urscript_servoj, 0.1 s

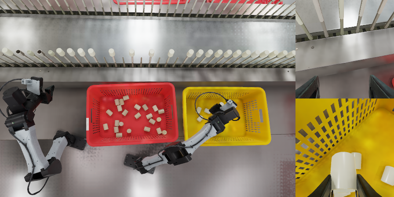R joints -38 130 120 -40 -11 -10, 485 -580 40, 61 -25 -75, -41 -91 -3, 27. L joints 37 60 75 -59 20 18, 257 353 191, 75 12 -65, 17 -99 1, 56. Camera 202 -146 1081, 18 0 -98, 32 -95 6
servoj([-0.6709, 2.2661, 2.0968, -0.7013, -0.1841, -0.1668]) # right
rq_move(185) # right
servoj([0.6387, 1.0525, 1.3145, -1.0359, 0.3529, 0.3112]) # left
rq_move(110) # left

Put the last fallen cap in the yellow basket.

servoj([-0.7005, 2.3325, 2.0532, -0.6307, -0.1552, -0.1650]) # right
rq_move(202) # right
rq_move(109) # left
